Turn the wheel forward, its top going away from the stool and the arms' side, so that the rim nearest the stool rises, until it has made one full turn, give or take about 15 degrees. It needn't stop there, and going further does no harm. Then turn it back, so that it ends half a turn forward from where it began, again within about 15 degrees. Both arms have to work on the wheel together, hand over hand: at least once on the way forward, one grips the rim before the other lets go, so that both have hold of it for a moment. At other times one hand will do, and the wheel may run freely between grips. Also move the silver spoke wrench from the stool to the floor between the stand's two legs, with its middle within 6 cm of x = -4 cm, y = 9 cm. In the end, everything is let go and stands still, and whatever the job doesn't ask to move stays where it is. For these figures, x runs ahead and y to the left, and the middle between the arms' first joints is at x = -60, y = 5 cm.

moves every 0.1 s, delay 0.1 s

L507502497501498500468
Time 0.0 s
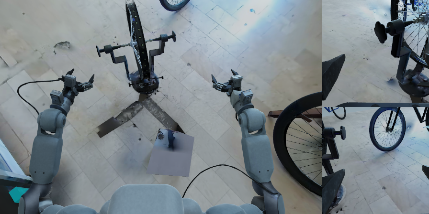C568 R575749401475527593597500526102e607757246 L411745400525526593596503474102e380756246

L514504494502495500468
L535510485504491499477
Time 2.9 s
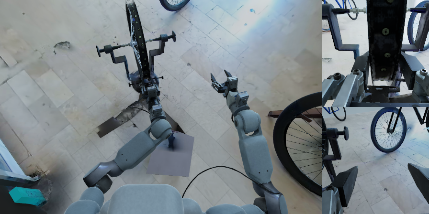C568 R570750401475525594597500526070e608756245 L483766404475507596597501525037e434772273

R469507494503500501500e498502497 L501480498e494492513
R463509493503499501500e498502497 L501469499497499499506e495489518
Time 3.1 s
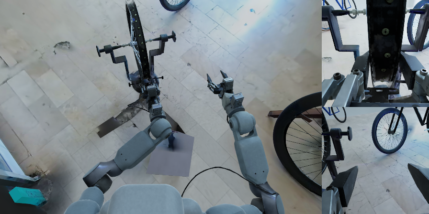C568 R565751400476523594597501525070e607758245 L483764403475510596597501525037e433771275

R461510492503499500500 L501462500496500500500
R455510491503500502500 L499451505496500498500
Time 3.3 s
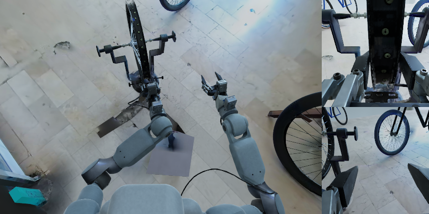C568 R558752399476520595597500525070e606758244 L483759403474514596597502526038e433769278

R451511490503500502500 L498446509495500497500
R445510489504499502500e480515501 L496442516495500497500
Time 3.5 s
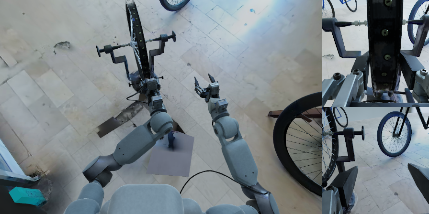C568 R552754398476519595597500524070e603761244 L483753403475517595597503525038e434768280

R443511489504499502500e478516502 L494442521495500497500e507467540
R437513487504499502500 L492446528494499497500e504459544
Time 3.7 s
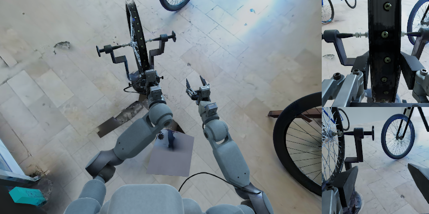C568 R539757396476515596597500524070e597765245 L483739407475524594597502525037e438762288

R434512487504499502500 L491447533494499498500
R431513486503499502500 L489455538493499498500
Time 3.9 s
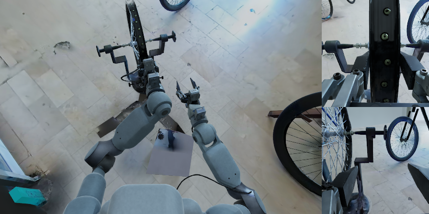C568 R527759394476511596597500524070e591769245 L481729413475529593597501525037e439754296

R431513487503499502500 L488461541493500498500e503450536
R434512490 L487468543493500498500e493444535
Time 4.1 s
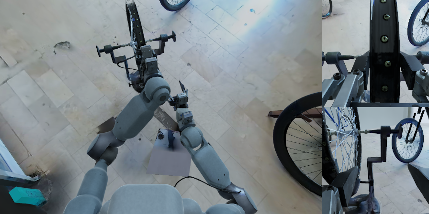C568 R517760392476509597597500524070e585772246 L480722419475532591597502526037e442748302

R438512494 L487474544493499498500
R450509507 L487482540494499499500
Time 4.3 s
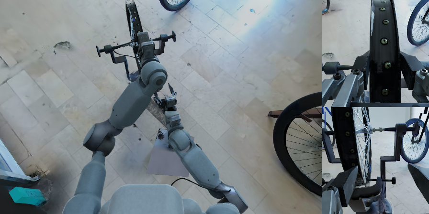C568 R500763390475507597597501525070e575776248 L477714429476539589597501525037e441734310

R459508518 L488489536495499499500e496454517
R476506526 L490494529496499499500e495460513
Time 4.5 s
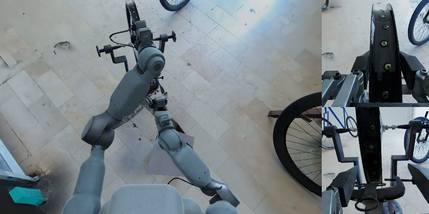C568 R490765392475507596597502525070e568777252 L475710437477542587597501525037e441725314

R484506527e493491533 L492497523496500500500
R493505521e503490528 L494499515
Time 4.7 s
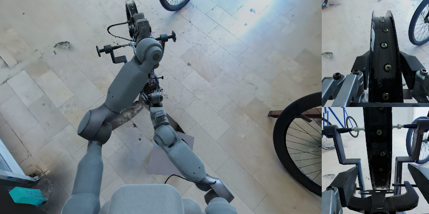C568 R485766397475507597597502525070e565777258 L474709443477545586597501525037e441717317

R497503514 L496501509
R499503506 L498502504e494487502
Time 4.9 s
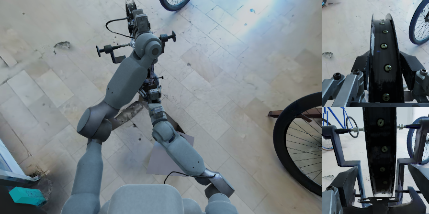C568 R484766401475507597597502525070e565775263 L473708445477546586597501525037e441714318

R499501502 L498502502e493489502
L498501501
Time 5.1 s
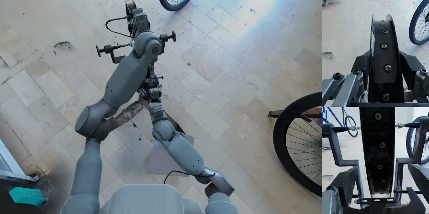C568 R485767402475507597597501525070e565775263 L473708446477546586597501525037e440712318

hold
hold
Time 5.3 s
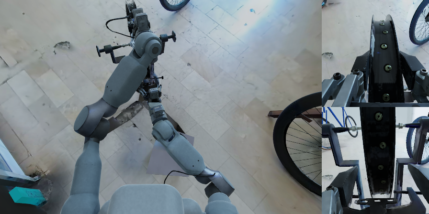C568 R484766402475507597597501525070e565775264 L473708446477546586597501525037e439711318

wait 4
R498500503500500500482
R495500506500500500482
